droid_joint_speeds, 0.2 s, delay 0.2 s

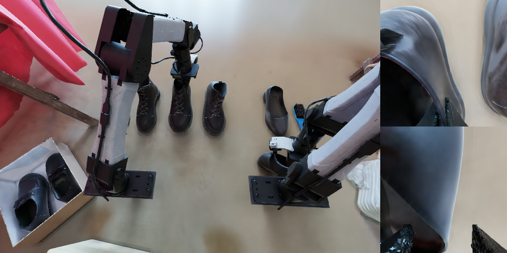R joints -28 113 27 -15 8 -100, 125 -344 52, -24 -4 -97, 93 -31 -21, 52. L joints -22 138 107 -57 2 -11, 426 70 143, 1 -5 -100, -20 -98 5, 7. Camera -73 9 705, 46 6 -89, 5 -100 -4

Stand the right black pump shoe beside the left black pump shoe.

[-0.01, 0.03, 0.03, -0.03, -0.01, -0.01, 1.00, 0.00, 0.00, -0.03, 0.04, -0.01, 0.02, 1.00]
